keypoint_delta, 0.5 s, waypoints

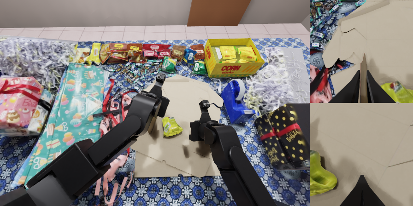R 156 536 196, -20 86 47, 98 16 12, 0. L 12 474 279, 24 80 55, 92 0 -39, 11. Base. Camera 558, 0 87 50, 100 0 0

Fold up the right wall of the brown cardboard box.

R500498499500502497500502497 L509505491488502503508501494 B500500500
